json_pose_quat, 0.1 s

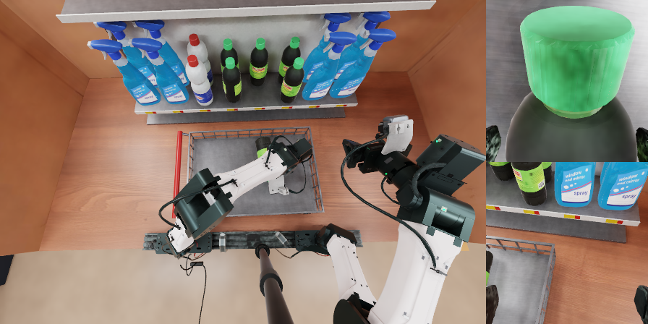R 269 -291 313, 81 12 -58, 15 -99 0, 93. L 270 -71 73, 25 6 -97, -15 99 2, 87. Camera 64 27 792, 30 1 -95, -2 -100 -1
{"right": {"position": [0.269, -0.291, 0.313], "rotation": [0.036, -0.886, -0.066, -0.457], "gripper": 0.093}, "left": {"position": [0.270, -0.071, 0.073], "rotation": [0.129, -0.076, 0.989, 0.018], "gripper": 0.087}}

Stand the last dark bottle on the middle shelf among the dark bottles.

{"left": {"position": [0.270, -0.069, 0.062], "rotation": [0.125, -0.075, 0.989, 0.023]}}
